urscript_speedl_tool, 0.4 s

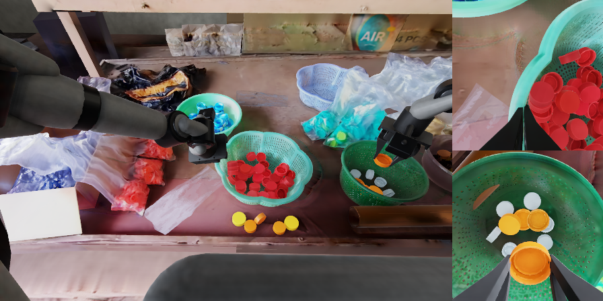R 405 426 382, -11 99 -11, -76 -2 65, 35. L -21 478 440, 32 83 45, 95 -30 -12, 1. Base. Camera 565, 0 72 69, 100 0 0

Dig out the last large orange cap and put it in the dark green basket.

speedl(in_tool([-0.020, -0.025, -0.004, 0.01, -0.01, 0.01]), a=5) # right
rq_move(169) # right
speedl(in_tool([0.000, 0.000, 0.000, 0.00, 0.00, 0.00]), a=5) # left
rq_move(255) # left
set_base([0.000, 0.000, 0.000])
